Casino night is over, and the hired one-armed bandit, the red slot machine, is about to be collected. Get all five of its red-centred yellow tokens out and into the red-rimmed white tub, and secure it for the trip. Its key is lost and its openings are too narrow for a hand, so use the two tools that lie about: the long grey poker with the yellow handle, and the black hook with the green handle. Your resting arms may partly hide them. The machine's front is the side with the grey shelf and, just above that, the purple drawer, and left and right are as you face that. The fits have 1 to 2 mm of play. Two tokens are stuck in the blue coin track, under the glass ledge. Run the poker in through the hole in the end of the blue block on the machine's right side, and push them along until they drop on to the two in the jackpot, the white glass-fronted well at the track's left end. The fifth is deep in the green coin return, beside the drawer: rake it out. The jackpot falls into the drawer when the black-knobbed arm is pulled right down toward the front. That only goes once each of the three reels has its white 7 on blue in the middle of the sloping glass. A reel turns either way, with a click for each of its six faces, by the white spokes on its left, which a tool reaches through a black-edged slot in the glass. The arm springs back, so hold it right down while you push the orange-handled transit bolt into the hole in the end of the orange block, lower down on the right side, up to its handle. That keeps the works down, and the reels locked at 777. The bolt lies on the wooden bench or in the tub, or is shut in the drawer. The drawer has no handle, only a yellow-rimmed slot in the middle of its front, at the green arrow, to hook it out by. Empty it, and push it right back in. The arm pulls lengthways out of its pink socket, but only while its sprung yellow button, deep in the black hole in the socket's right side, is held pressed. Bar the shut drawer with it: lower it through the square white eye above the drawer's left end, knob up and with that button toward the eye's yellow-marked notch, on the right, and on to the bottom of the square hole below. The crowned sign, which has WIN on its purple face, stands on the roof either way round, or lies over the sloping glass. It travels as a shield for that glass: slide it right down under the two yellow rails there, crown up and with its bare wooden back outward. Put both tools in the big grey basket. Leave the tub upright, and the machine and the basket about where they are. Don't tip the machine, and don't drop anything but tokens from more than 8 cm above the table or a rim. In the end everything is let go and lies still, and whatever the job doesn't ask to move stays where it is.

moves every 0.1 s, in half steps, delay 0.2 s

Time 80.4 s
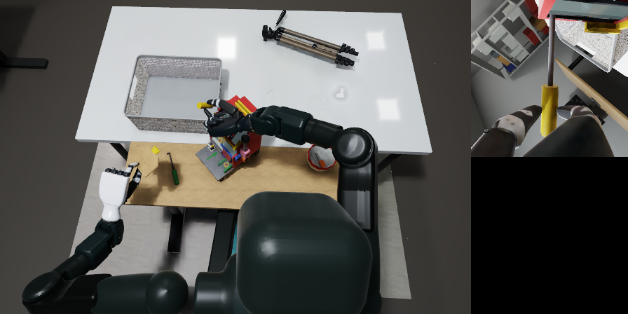C567 R475704383434519573459572444016e568664328 L419730343551515585473409533004e382707247

R513518509
R488488490
R473468477
R463456469
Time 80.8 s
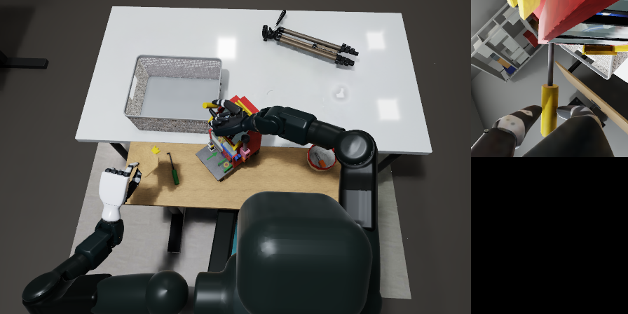C567 R478708386435520574458571444016e571668329 L419730343551515585473409533004e382707247

R457444467
R460446468
R457446467
R471464476
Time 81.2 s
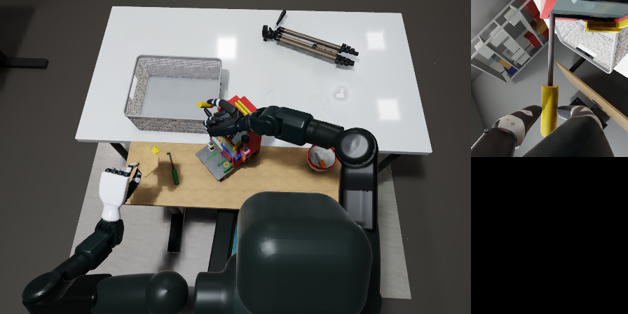C567 R474701382436521574458571444016e569664328 L419730343551515585473409533004e382707247

R482482486
R493496495e498504501
R496498497
R496498497
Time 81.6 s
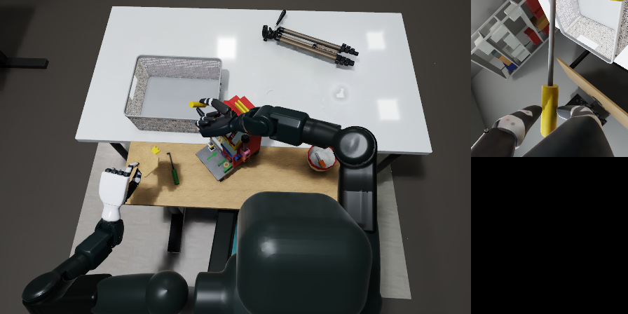C567 R470695379436519574458572444016e567660327 L419730343551515585473409533004e382707247

R499506498
R497504499
hold
hold
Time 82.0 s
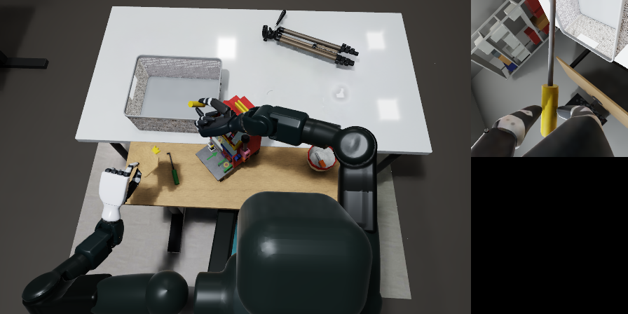C567 R469695379435519574458571444016e568660327 L419730343551515585473409533004e382707247

R498502496
R498502496
hold
R521490483499492494490
R543480466498486487490
R562468463500486487490
R547464486504494494490
R548476485500498491490
R556494468497496484490
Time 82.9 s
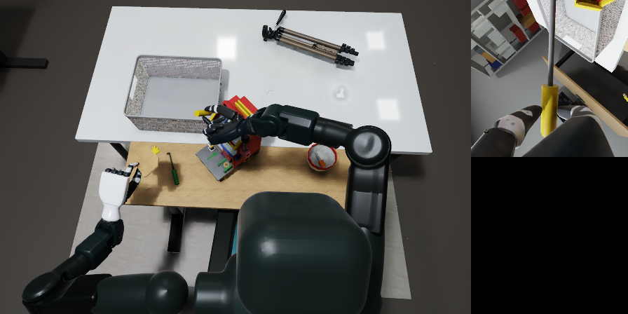C567 R474695371431527567469572438016e573657325 L419730343551515585473409533004e382707247

R563494456494496483490e555470476
R545486478498500492490e541484484
R542494482496502493490
R550514469491504486490
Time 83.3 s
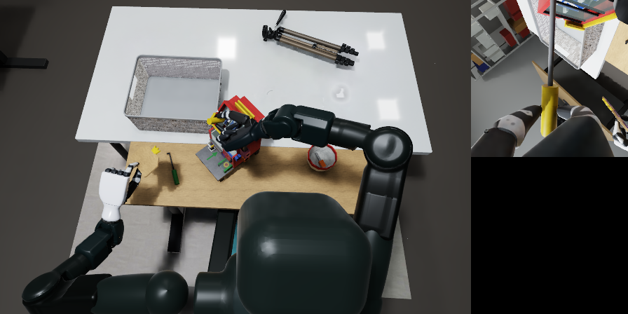C567 R484695365431536563479574436016e580651322 L419730343551515585473409533004e382707247

R557520457489504481490
R540506476495504489490
R536508478493504490490
R543526470489506486490
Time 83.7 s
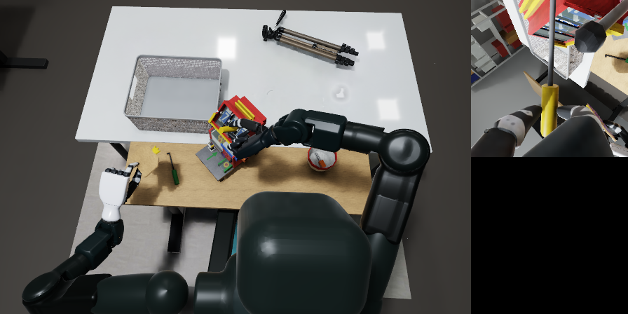C567 R493698359436546562485571432016e587648319 L419730343551515585473409533004e382707247

R551536464487506482490
R533518477491504491490
R531520481491506491490
R539536474487506486490
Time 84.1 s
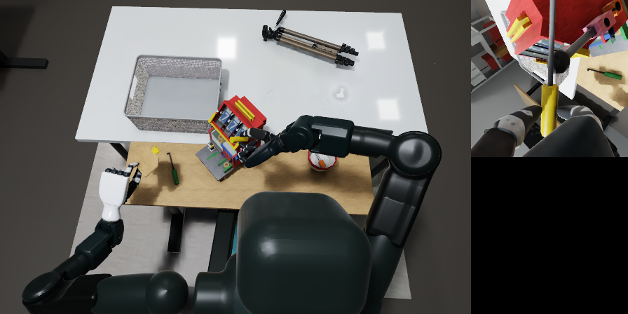C567 R501704353443556560489567427016e590646316 L419730343551515585473409533004e382707247

R546546466485506483490
R530526479490504489490
R528530480490504489490
R534542474487506486490
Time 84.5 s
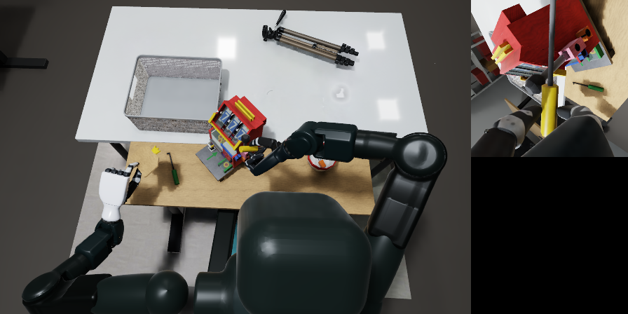C567 R508712348451566557492562422016e592645315 L419730343551515585473409533004e382707247

R542552468483506484490e493488495
R526532481488504490490e490484494
R521528483491502491490
R523536480488502488490
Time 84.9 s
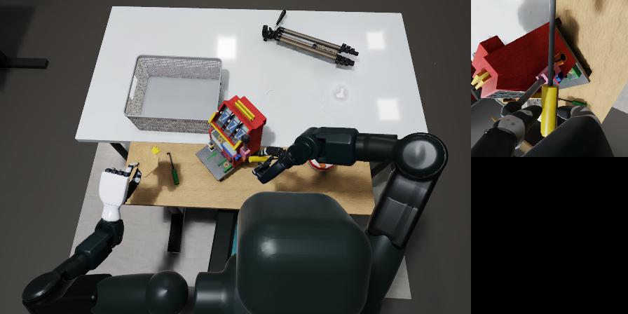C567 R516721344460576552495555417016e592645315 L419730343551515585473409533004e382707247

R536556474483504484490
R522538481488502488490e482494504
R523542478488502488490e478496506
R524548477487502486490
